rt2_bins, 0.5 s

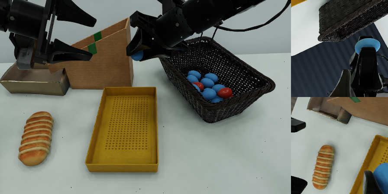R 430 39 189, 26 71 -65, 37 -70 -61, 26. L 412 133 230, 23 -86 -46, 89 0 45, 73. Camera 29 13 416, 75 2 -66, 1 -100 -2

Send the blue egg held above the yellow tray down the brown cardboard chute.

0 123 144 138 141 127 125 216 128 124 126 128 128 128 72
